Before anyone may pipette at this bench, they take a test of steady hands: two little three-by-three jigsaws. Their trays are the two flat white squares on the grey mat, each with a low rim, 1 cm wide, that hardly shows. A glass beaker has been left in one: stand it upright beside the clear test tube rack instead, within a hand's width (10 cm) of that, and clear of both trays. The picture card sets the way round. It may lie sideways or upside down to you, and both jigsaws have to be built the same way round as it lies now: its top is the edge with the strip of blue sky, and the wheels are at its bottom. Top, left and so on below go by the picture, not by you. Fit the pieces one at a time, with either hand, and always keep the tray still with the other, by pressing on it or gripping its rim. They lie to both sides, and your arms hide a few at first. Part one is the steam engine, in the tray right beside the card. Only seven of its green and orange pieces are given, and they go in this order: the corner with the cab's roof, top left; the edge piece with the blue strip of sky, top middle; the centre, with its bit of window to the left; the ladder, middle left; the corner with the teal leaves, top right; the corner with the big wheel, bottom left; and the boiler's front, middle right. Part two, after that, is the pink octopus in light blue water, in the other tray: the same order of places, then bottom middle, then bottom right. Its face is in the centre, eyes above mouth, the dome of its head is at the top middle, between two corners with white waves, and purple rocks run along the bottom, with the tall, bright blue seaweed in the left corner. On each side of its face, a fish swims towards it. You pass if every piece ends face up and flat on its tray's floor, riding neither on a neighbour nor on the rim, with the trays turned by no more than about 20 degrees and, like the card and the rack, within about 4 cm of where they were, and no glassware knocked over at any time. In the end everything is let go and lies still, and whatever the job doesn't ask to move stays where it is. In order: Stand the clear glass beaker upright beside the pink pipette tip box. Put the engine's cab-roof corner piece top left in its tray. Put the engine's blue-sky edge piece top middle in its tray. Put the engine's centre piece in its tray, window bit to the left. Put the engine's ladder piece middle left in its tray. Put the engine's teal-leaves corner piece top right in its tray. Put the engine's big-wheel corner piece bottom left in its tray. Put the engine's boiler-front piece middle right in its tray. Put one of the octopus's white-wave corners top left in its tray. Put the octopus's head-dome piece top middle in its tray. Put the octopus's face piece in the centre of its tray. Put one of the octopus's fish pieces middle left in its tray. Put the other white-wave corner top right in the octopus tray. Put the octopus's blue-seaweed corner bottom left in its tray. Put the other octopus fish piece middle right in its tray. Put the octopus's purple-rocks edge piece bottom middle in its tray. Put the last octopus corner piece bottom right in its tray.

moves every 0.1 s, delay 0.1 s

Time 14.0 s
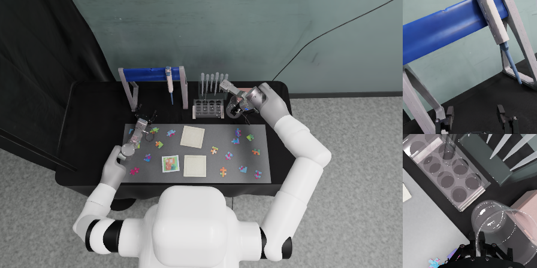C568 R540771393475592530564493576006e585683306 L432771396527508596590534472070e393744259

R507515492497501497496
R507515492497500497496
R507515492497500498496
R507515492497501498496
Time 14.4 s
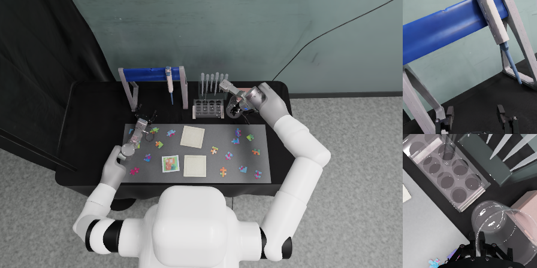C568 R539772394476592529564493576006e584683306 L432771396527508596590534472070e393744259

R508515492497501498496
R508515492497501498496
R508515492497500497496
R507515492497500497496
R507515492498501498496
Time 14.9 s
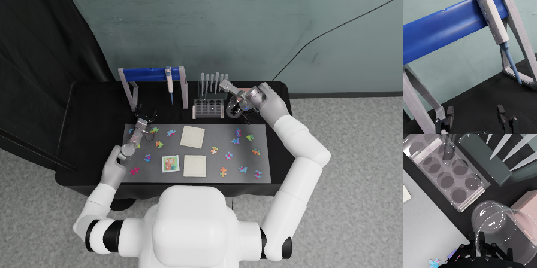C568 R539772394476592529564493576006e584683306 L432771396527508596590534472070e393744259

R508515492498501498496
R508515492497500498496
R508515492497500498496
R507515492497501497496
